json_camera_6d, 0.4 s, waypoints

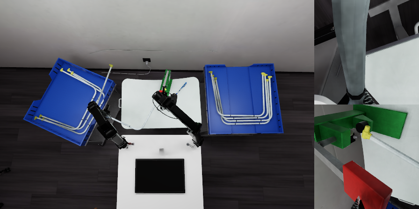R 32 -72 1425, -7 -36 93, -11 93 35, 0. L -400 103 1582, 28 29 91, 42 -90 15, 13. Camera 1712, -2 -20 -98
{"right": {"position": [0.032, -0.072, 1.425], "rotation": [0.991, 0.079, 0.109, -0.112, 0.931, 0.347], "gripper": 0.000}, "left": {"position": [-0.400, 0.103, 1.582], "rotation": [-0.864, -0.336, 0.375, 0.416, -0.896, 0.154], "gripper": 0.013}}

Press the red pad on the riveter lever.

{"right": {"position": [0.030, -0.077, 1.423], "rotation": [0.990, 0.078, 0.114, -0.115, 0.923, 0.368], "gripper": 0.000}, "left": {"position": [-0.393, 0.110, 1.581], "rotation": [-0.856, -0.308, 0.415, 0.405, -0.898, 0.170], "gripper": 0.000}}
